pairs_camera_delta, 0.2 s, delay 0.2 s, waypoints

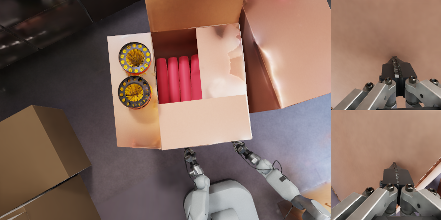R 473 204 1368, -64 -64 43, 59 -77 -26, 0. L 140 242 1353, -35 -82 45, 77 -53 -37, 0. Camera 1794, 0 -8 -100

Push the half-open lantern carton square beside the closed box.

R: position x=+2 y=-2 z=-2 rotation rx=+0.2 ry=-0.1 rz=+0.3 | L: position x=+1 y=+0 z=+0 rotation rx=+0.1 ry=-0.1 rz=-0.6
